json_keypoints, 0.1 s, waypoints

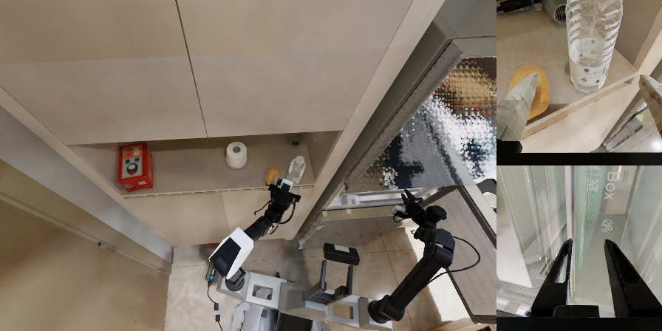R 521 -421 191, 93 30 -22, 21 8 98, 30. L 369 168 372, 94 -23 -27, -24 -97 -1, 100. Camera -123 249 1311, 50 10 -86, 19 -98 0
{"right": {"points": [409.5, -456.5, 217.3, 515.9, -423.1, 166.5, 526.2, -419.2, 215.1]}, "left": {"points": [256.6, 194.8, 404.7, 354.7, 109.2, 371.9, 383.3, 226.1, 373.1]}}

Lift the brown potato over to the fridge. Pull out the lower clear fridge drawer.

{"right": {"points": [405.6, -463.2, 205.8, 511.9, -434.2, 151.8, 524.1, -431.8, 200.8]}, "left": {"points": [245.7, 215.5, 405.2, 345.0, 130.7, 373.7, 372.2, 248.2, 374.0]}}
